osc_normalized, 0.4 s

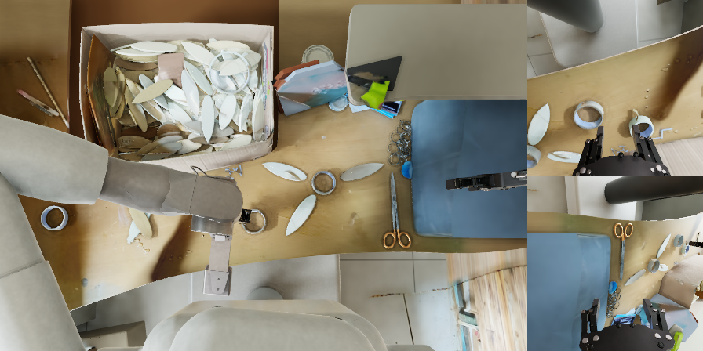R 285 -387 126, 1 58 -81, -4 81 58, 68. L 232 71 55, 3 3 -100, 9 100 3, 44. Camera 152 1 988, 17 0 -98, 0 -100 0

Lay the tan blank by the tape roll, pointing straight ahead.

[0.000, 0.000, 0.000, 0.000, 0.000, 0.000, -1.00, -0.004, 0.151, 0.003, 0.005, -0.011, 0.114, -0.24]
